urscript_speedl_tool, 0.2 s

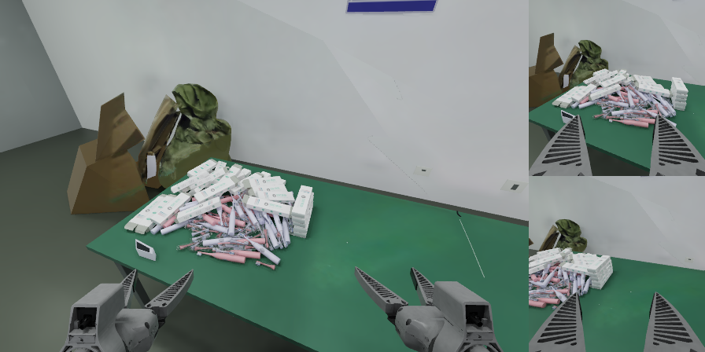R 281 453 294, 0 37 93, 100 2 0, 119. L -232 455 289, 1 38 92, 100 -1 -1, 119. Base. Camera 733, 0 54 84, 100 0 0

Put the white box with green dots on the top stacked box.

speedl(in_tool([0.000, 0.000, 0.000, 0.00, 0.00, 0.00]), a=5) # right
rq_move(2) # right
speedl(in_tool([0.000, 0.000, 0.000, 0.00, 0.00, 0.00]), a=5) # left
rq_move(2) # left
set_base([0.050, 0.004, -0.01])
